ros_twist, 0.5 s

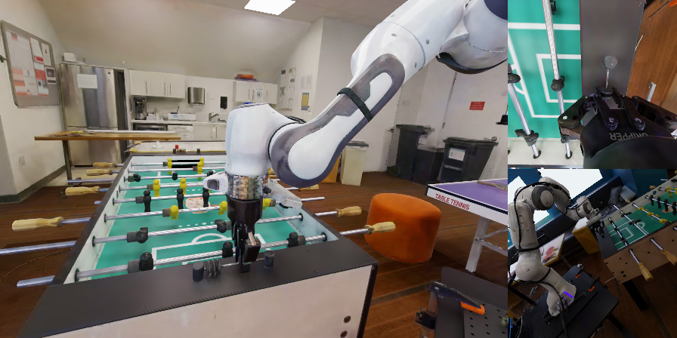R 566 209 136, 0 -2 -100, -85 52 -1, 34. Camera 263 575 481, 60 -76 -26, -78 -63 6

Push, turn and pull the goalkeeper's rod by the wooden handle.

twist: {linear: {x: -0.014, y: -0.039, z: 0.114}, angular: {x: 0.00, y: 0.06, z: 0.01}}
gripper: {position: 0.068}
